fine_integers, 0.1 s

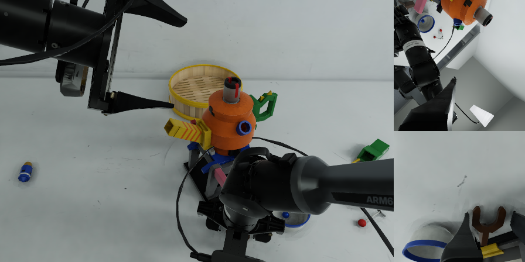R 287 -66 19, 27 -9 -96, 26 97 -1, 61. L 321 51 348, 22 -89 -40, 71 -14 69, 99. Camera 14 19 515, 74 -1 -67, 0 -100 1
28654,-6588,1937,3727,28339,-734,6107,32071,5105,34845,17710,9143,-3086,9908

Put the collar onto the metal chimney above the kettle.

28767,-6847,1655,4054,28280,-556,6218,32076,5081,34832,17696,9152,-3069,9980
